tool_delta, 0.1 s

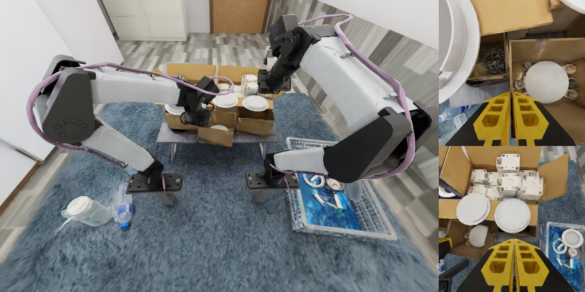R 177 304 496, 0 81 58, 100 0 0, 0. L -78 449 482, 1 86 51, 99 7 -14, 3. Camera 799, 1 79 61, 100 -2 0

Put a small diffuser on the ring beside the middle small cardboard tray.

L505502503500500501497
